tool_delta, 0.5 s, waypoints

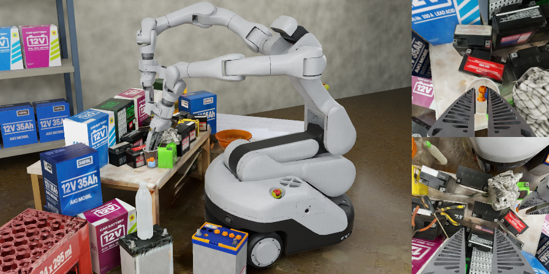R -269 626 2122, 0 100 0, -10 0 -99, 60. L -253 768 1949, -35 93 12, 54 10 84, 25. Camera 861, 0 34 94, 100 0 0

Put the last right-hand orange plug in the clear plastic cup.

R500499500500501499501 L481496450500500500506
